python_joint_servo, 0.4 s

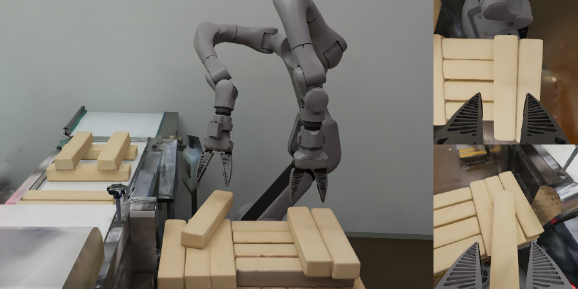R joints 32 -5 -116 -100 134 -24 -37, 448 215 166, 30 38 -87, 78 -62 0, 100. L joints -72 6 -129 -129 -25 -29 15, 219 478 184, 0 0 -100, -95 33 0, 89. Camera 977 1682 876, -33 -88 -34, -94 35 0
right.servo_j([0.555, -0.093, -2.028, -1.744, 2.337, -0.411, -0.645])
right.gripper.move(0.100)
left.servo_j([-1.249, 0.112, -2.243, -2.258, -0.441, -0.502, 0.257])
left.gripper.move(0.089)

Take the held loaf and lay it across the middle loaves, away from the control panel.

right.servo_j([0.528, -0.068, -2.035, -1.700, 2.318, -0.411, -0.633])
left.servo_j([-1.249, 0.103, -2.257, -2.299, -0.455, -0.471, 0.263])
